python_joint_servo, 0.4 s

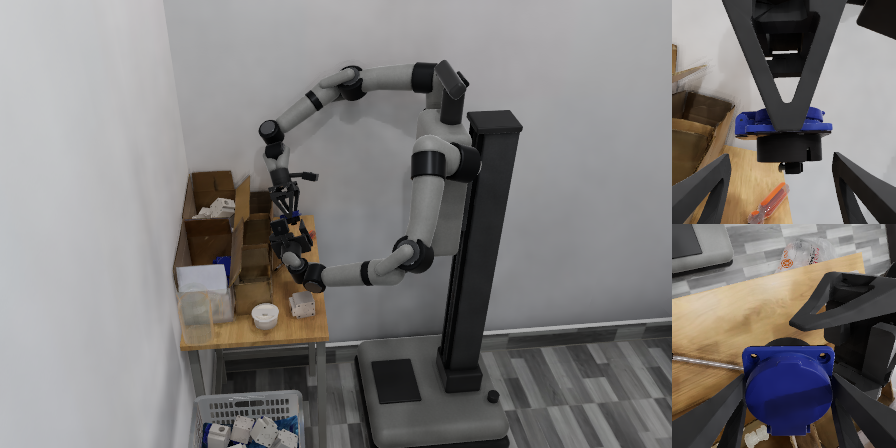R joints -83 20 -97 -52 1 -64 -32, 433 -26 191, -21 53 -82, 28 83 47, 49. L joints -23 41 -43 -86 59 -9 -72, 434 4 167, -8 -98 16, -94 13 31, 65. Camera 489 1576 1247, -10 -82 -56, -99 12 0
right.servo_j([-1.452, 0.344, -1.696, -0.907, 0.017, -1.111, -0.560])
right.gripper.move(0.049)
left.servo_j([-0.393, 0.707, -0.753, -1.505, 1.028, -0.148, -1.261])
left.gripper.move(0.065)

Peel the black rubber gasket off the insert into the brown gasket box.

right.gripper.move(0.007)
left.servo_j([-0.408, 0.708, -0.773, -1.538, 1.023, -0.127, -1.212])
